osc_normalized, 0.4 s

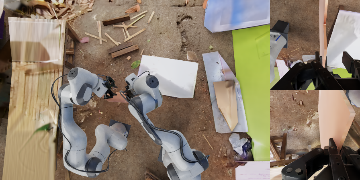R 328 226 702, -24 41 -88, -96 -23 15, 7. L 326 293 740, -3 -47 -88, 97 21 -14, 45. Camera 287 88 1794, 7 8 -99, 28 -96 -6

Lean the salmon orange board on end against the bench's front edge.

[0.001, 0.003, -0.001, 0.000, 0.000, 0.000, 1.00, -0.009, -0.106, -0.199, 0.001, -0.008, 0.010, -0.03]
